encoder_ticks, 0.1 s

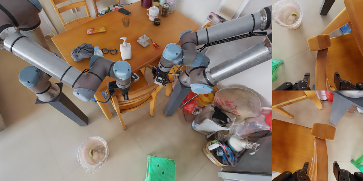R joints 168 -121 147 -121 -95 -43, -53 -252 101, 11 7 -99, -84 -52 -13, 52. L joints -30 -73 104 -116 -84 -34, -129 -25 101, 13 1 -99, 99 9 13, 52. Camera -532 -44 855, 49 -6 -87, -12 -99 0
3961,673,3725,667,962,1555,52,1710,1218,3227,728,1089,1659,52

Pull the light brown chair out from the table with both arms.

3954,713,3760,593,961,1551,52,1713,1239,3252,683,1090,1664,52
